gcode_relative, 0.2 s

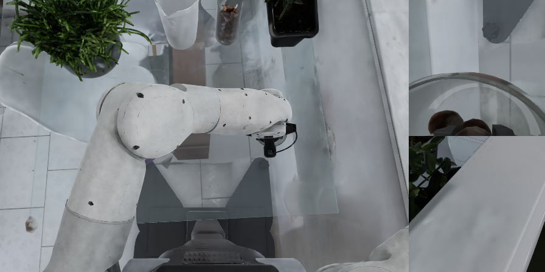R 563 -500 409, 72 41 -56, 50 -87 1, 80. L 344 -190 50, 2 -24 -97, 0 97 -24, 19. Camera 157 12 855, 22 0 -97, 0 -100 0

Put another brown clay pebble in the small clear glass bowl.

T1 G91 G1 X0.0 Y0.0 Z0.0 A0.0 B0.0 C0.0 S79.6
T2 G91 G1 X0.1 Y0.2 Z-1.6 A0.0 B0.0 C0.0 S6.7
